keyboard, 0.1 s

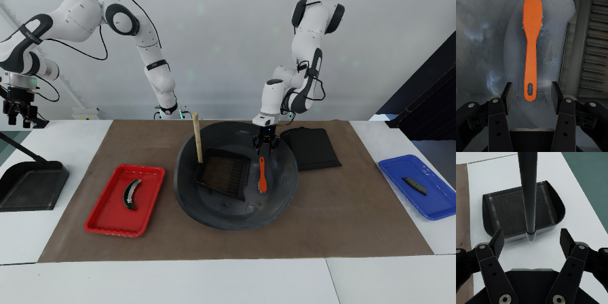R -920 566 534, -17 66 -73, -97 1 23, 74. L 204 698 497, -1 90 -44, -100 1 5, 53. Camera 803, 2 81 58, 100 -3 0

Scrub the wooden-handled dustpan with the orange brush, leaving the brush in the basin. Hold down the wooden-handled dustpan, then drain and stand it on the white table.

L> d1 f5 x1
